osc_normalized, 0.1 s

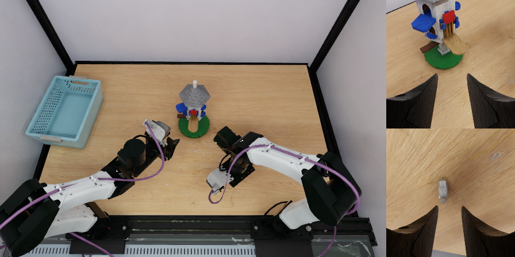R 198 -179 52, 1 2 -100, 79 62 2, 32. L 274 63 165, 78 -61 -16, -62 -79 -1, 41. Camera -152 0 963, 50 -1 -87, 0 -100 1

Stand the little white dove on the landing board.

[0.049, 0.037, 0.028, 0.118, -0.010, -0.028, 0.11, 0.000, 0.000, 0.000, 0.000, 0.000, 0.000, 0.11]
